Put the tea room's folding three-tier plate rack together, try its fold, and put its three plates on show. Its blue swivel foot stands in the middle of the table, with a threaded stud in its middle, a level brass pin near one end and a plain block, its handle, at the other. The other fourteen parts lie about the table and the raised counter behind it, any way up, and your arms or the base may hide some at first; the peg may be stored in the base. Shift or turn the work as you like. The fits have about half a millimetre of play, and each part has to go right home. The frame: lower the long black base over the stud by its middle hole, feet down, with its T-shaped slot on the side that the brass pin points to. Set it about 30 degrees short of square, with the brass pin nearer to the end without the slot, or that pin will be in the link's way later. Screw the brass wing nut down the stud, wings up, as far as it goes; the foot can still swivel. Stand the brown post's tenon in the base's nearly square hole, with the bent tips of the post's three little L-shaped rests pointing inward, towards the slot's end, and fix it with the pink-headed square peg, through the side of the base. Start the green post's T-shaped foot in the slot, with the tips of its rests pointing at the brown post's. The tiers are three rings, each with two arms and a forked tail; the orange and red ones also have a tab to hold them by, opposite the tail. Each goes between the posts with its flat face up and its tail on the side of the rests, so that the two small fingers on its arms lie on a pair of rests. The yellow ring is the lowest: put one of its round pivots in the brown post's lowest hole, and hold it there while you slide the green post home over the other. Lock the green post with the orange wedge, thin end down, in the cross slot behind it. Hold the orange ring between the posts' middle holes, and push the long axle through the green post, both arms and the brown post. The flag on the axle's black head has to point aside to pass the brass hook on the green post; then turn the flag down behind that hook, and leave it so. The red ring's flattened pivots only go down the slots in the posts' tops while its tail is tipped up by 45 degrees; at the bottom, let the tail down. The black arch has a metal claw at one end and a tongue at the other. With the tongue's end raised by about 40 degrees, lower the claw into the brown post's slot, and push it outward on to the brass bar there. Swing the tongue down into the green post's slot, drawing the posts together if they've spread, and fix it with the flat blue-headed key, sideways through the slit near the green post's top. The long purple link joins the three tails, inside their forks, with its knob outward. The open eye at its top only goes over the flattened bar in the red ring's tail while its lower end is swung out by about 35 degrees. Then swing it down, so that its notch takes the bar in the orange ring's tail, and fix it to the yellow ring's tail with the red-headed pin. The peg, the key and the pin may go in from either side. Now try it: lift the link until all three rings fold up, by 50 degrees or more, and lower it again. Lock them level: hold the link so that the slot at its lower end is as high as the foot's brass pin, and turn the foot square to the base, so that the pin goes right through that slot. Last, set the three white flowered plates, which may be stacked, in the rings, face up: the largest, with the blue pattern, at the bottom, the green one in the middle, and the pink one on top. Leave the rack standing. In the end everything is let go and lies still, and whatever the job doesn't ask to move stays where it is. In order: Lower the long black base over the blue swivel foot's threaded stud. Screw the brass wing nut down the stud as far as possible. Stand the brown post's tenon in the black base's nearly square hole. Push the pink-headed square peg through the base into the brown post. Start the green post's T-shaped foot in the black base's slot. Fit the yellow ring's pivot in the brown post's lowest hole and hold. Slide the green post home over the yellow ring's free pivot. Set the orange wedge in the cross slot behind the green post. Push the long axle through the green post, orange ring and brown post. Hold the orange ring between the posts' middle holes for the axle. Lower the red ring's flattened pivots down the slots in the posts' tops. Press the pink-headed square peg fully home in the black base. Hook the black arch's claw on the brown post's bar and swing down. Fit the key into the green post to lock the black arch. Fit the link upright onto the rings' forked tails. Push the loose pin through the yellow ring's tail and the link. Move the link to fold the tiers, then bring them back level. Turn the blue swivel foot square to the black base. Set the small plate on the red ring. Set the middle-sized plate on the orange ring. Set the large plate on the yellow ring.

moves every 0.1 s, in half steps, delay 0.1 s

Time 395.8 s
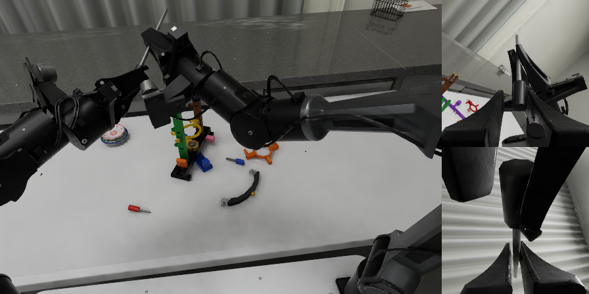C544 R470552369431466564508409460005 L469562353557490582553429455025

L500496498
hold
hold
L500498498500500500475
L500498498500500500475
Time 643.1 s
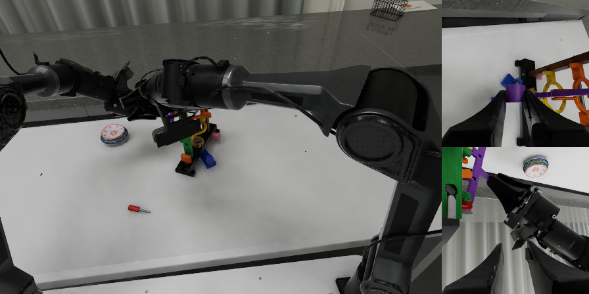C544 R461589385454546576414499449022 L458622407566565537575441469020

L504504499499500492490
L504504499499502492490
L506506497497502490490
L507508495494500487490
L507506495494500489490
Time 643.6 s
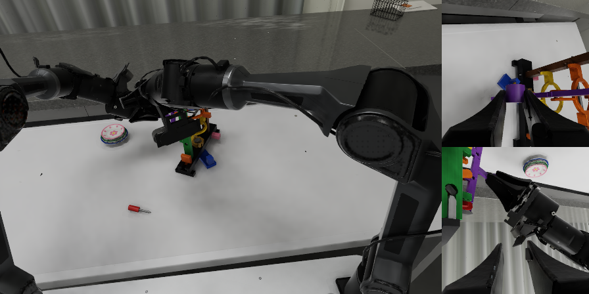C544 R461589385454546576414499449022 L459623407570562536571437470020

L503504496497500494490
L504502498
L504500498
L503500496
L503500496
L504500498
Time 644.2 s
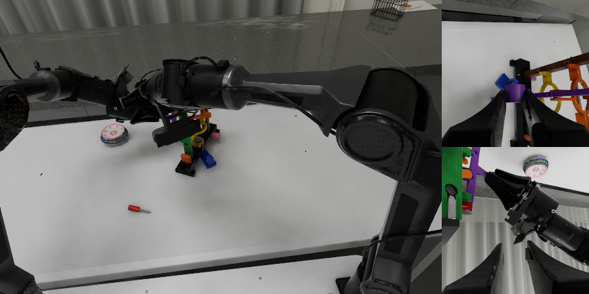C544 R461589385454546576414499449022 L459623407572560535570434471020

hold
hold
L506502497497500490490
L510506497493500481490
L515508494491500477490
L513510494491500475490
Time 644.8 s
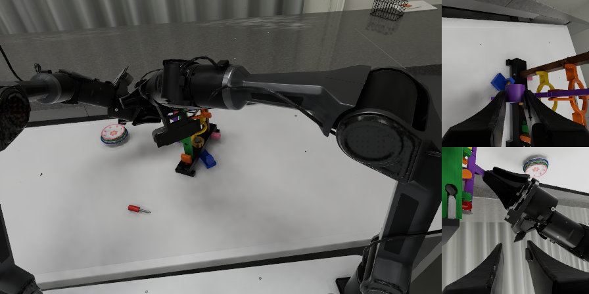C544 R461589385454546576414499449022 L461624406576556534564428473020

L512504496493500481490
L508502497496502488490
L504498498497502494490
L504498498
L504498498
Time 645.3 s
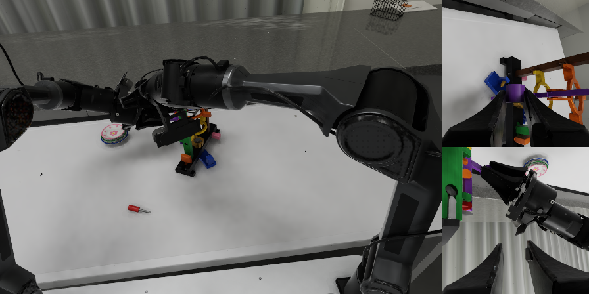C544 R461589385454546576414499449022 L462625406580551532559423476020

L504496499
L502498500
hold
hold
hold
hold
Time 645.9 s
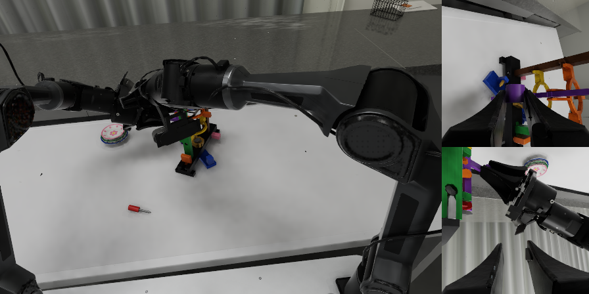C544 R461589385454546576414499449022 L462625406580550531558423475020

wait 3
R512492496493510509500 L500498500500500500514
R521484493484520520500 L500498500500500500512
R535480493480528529500 L500498500500500500509
R542482495476532533500
R544486494474534534500
R544490494474534532500
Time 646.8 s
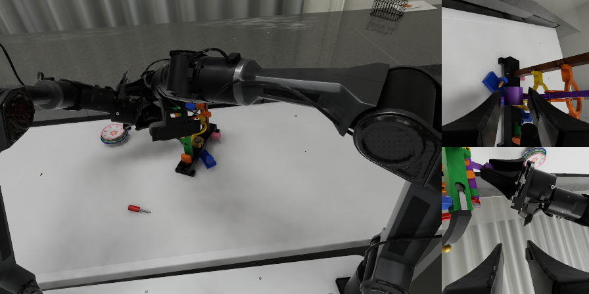C544 R466584384458546578409479464022 L462625406581550532558422475031

R546492496474534532500
R548494498474534532500
R550498500474536532500
R550500500474536532500
R550504500474536532500
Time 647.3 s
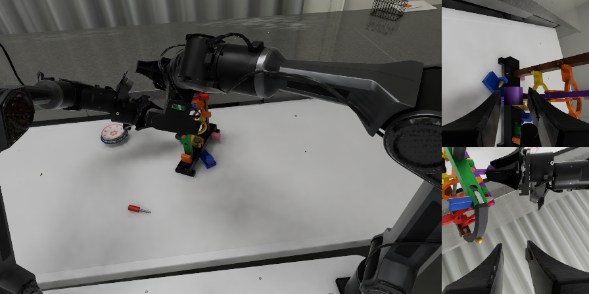C544 R474580382464549580411457487022 L462625406581550532558422475031

R551506502474534532500
R553508501474534534500
R550508500474534534500
R550510500474536534500
R548512500474536532500
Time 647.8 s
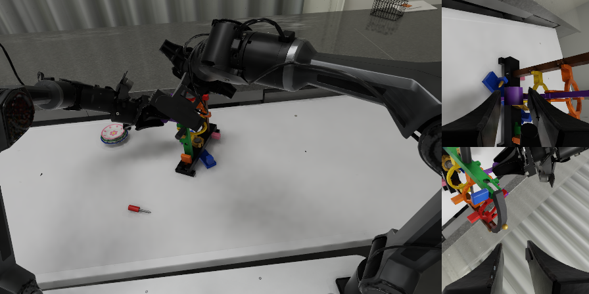C544 R485577382471553580424437514022 L462625406581550532558422475031

R550516500474536532500 L487494494
R550518498474534534500 L474486489
R548518498474534534500 L461478483
R546520498474534534500 L455476478
R546522498474534534500 L465490466505510509500
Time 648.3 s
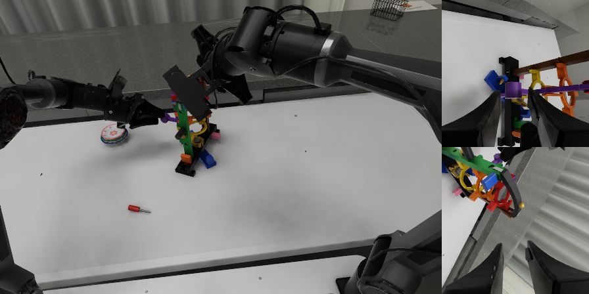C544 R496576380477557579446425539022 L458622405581550532558422475031

R544524496474536534500 L480506454510520517500
R544524496474536534500 L493522444515530524500
R542526495474536536500 L498530440517536526500
R542528495476534535500 L500534439517538526500
R540528495476534535500 L504536439519540526500
